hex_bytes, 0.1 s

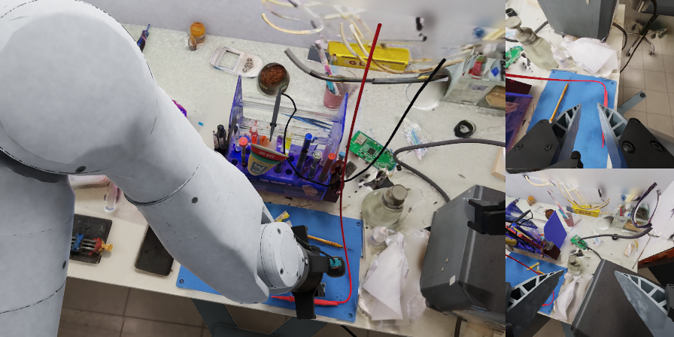R 345 526 171, -3 83 56, 100 -1 7, 82. L 116 706 89, 47 88 4, 4 2 -100, 26. Camera 790, 0 92 39, 100 0 0

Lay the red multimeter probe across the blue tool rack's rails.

8008008008008008000167B08818517B77F1883AF1
